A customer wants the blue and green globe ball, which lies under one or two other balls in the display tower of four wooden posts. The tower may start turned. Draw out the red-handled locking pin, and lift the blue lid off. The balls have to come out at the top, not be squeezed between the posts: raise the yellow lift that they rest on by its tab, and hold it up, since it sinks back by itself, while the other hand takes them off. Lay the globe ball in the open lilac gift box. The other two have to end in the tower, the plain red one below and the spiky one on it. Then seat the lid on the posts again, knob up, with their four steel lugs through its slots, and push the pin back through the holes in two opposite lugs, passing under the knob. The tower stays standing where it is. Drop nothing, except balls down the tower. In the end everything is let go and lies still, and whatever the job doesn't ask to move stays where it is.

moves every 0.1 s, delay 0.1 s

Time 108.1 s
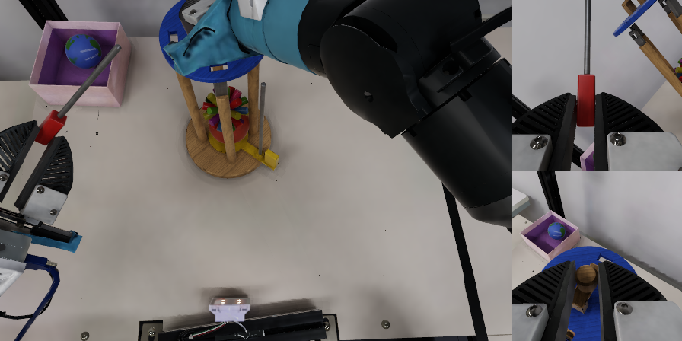C571 R488574323450555567579499561020 L446589292536491593568570480015

R502503495
R502501496
R502500497
R502500497
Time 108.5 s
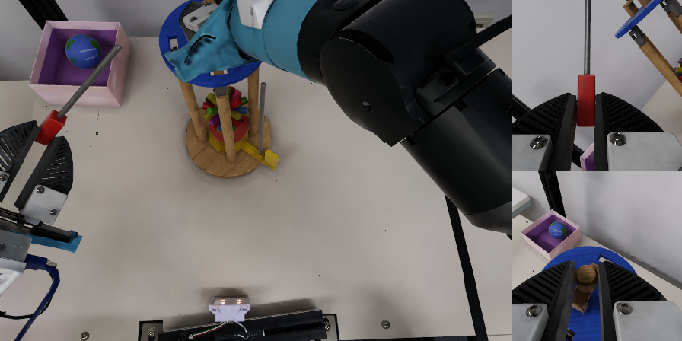C571 R488575322449555567579499561020 L446589292536491593568570480015

R502500497
R502500497
R501500498
hold
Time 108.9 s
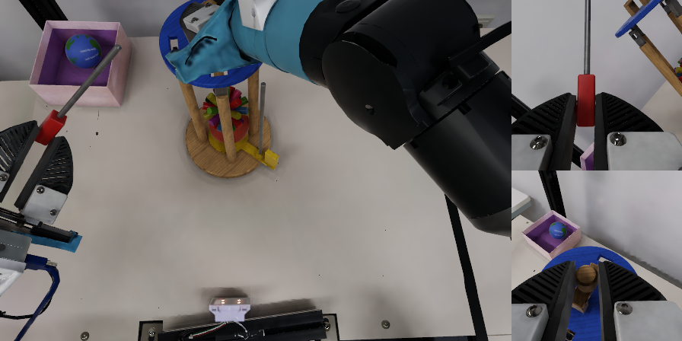C571 R488575322449554567579500561020 L446589292536491593568570480015

hold
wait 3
R501502500
R500504500
R500506500
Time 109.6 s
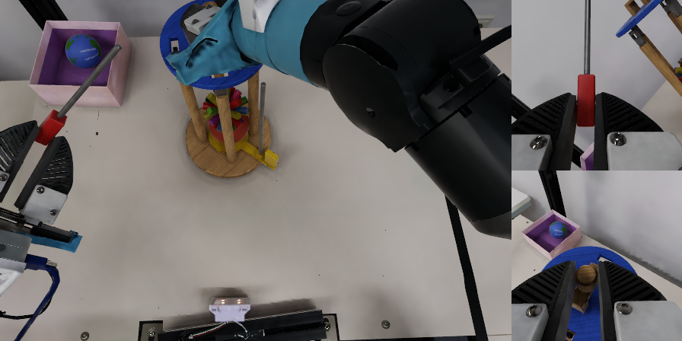C571 R489575321449555567579499561020 L446589292536491593568570480015

R499507501
R499507501
R499508501
R500508500
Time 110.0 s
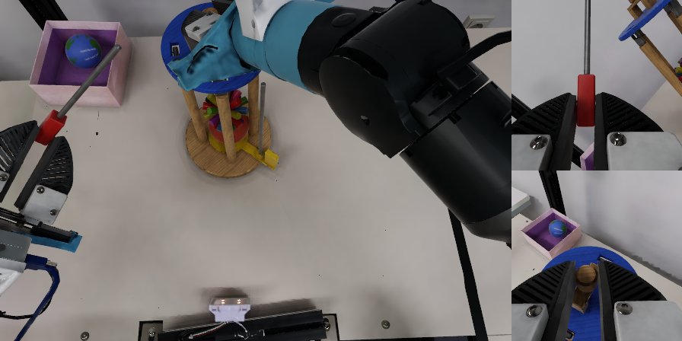C571 R488578321449555567579499561020 L446589292536491593568570480015

R500508500
R500507501
R500507501
R500507501
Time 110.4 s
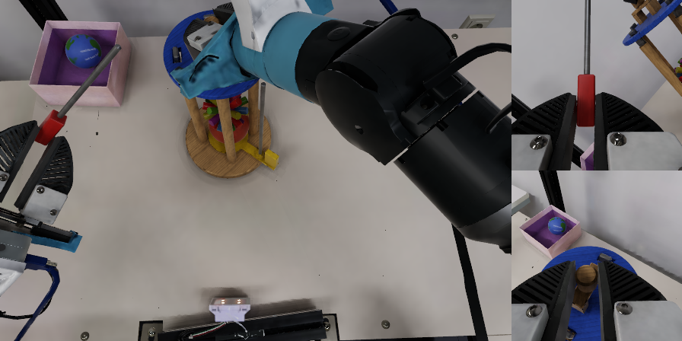C571 R488581321449555567579499561020 L446589292536491593568570480015

R500507501
R501506501
R501506501
R500505501
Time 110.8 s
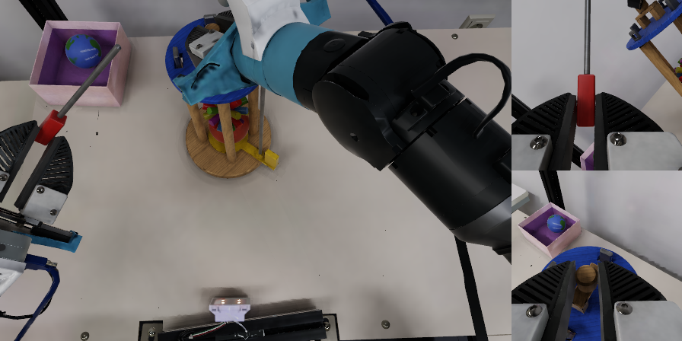C571 R488583321449555567579499561020 L446589292536491593568570480015

R500503501
hold
hold
hold
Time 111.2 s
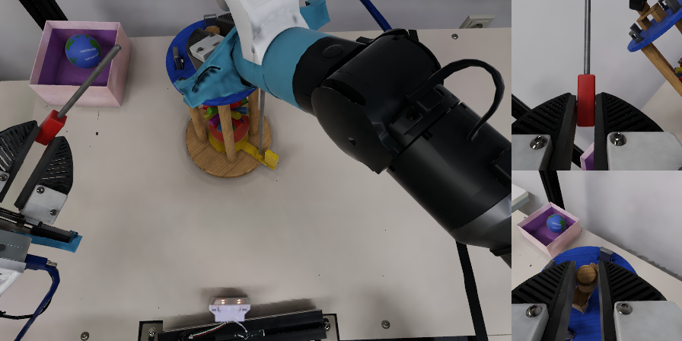C571 R488584321449554567579499561020 L446589292536491593568570480015

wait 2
R501501501499500500534
R501501500499500500534 L499500501
R503497495499500500527 L497500505502499506490
R506494491499500500507 L496500508504499510490
R514492480502500502500 L495501511505499517490
